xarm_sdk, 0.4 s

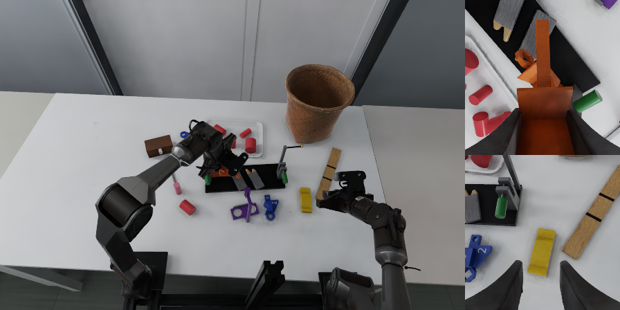R 241 -265 189, 63 22 -75, 22 -97 -10, 32. L 336 77 177, 26 -12 -96, -78 56 -28, 36. Camera -141 24 937, 56 2 -83, 6 -100 2
right.set_servo_cartesian([241.5, -265.3, 189.5, -172.5, -41.0, 7.9])
right.set_gripper_position(272)
left.set_servo_cartesian([336.2, 77.4, 177.2, -163.7, 2.6, -124.7])
left.set_gripper_position(309)

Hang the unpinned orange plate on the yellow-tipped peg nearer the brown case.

right.set_servo_cartesian([228.8, -278.6, 198.4, -180.2, -42.4, 11.8])
right.set_gripper_position(277)
left.set_servo_cartesian([314.3, 118.3, 182.5, -165.5, 19.1, -139.1])
left.set_gripper_position(0)
